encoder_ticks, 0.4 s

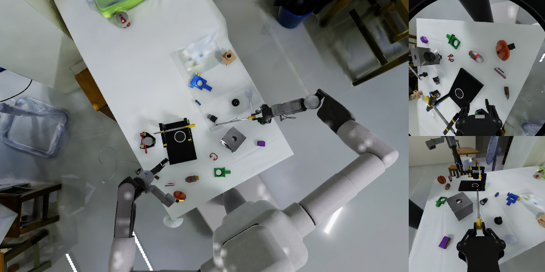R joints 22 86 -59 -86 58 -23 53, 359 -306 110, 32 80 -51, 93 -37 0, 14. L joints -57 60 71 -97 24 -42 -56, 405 170 97, 9 -41 -91, -18 89 -42, 47. Camera 352 -34 1318, 5 -2 -100, -55 -84 -1
2296,3026,1376,1074,2708,1785,2654,14,1395,2727,2860,939,2323,1570,1416,47

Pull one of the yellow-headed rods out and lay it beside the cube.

2291,2938,1364,1157,2663,1765,2644,0,1387,2729,2875,940,2182,1642,1333,46
